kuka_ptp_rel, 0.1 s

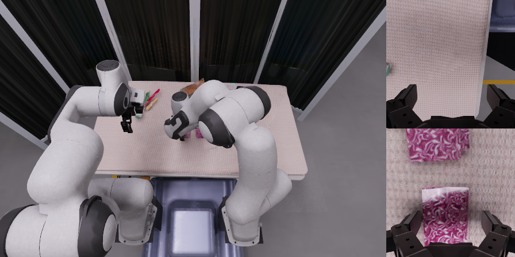R joints 33 23 2 -134 0 155 83, 414 41 15, -4 -1 -100, -100 6 4, 75. L joints 1 -40 -1 -154 1 112 44, 319 256 288, -5 2 -100, -100 -3 5, 85. Camera -168 -29 1101, 49 1 -87, 1 -100 -1

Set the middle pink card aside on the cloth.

R: PTP_REL {A1 -1.42, A2 -0.90, A3 -0.07, A4 -1.22, A5 0.14, A6 0.12, A7 -2.04}
R: GRIP(75.0)
